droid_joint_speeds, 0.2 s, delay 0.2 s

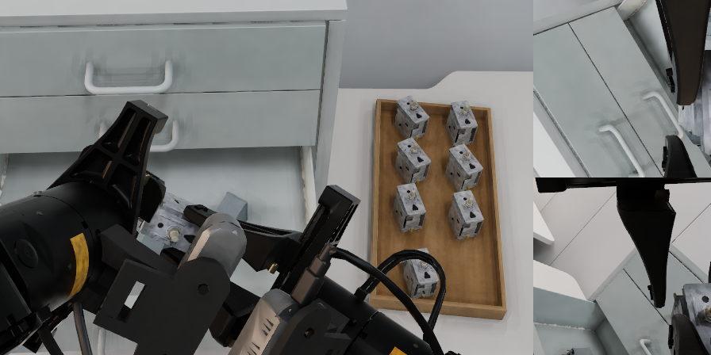R joints 44 97 -37 -8 -58 -40, 292 37 306, 60 80 6, 56 -48 67, 26. L joints -53 82 -64 32 41 60, 311 77 316, 69 -22 -69, -54 48 -69, 33. Camera -1 -3 765, 60 -1 -80, -1 -100 1

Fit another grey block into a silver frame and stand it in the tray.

[0.00, 0.00, 0.00, 0.00, 0.00, 0.00, 1.00, 0.15, -0.04, -0.04, -0.38, -0.02, 0.39, 0.67]
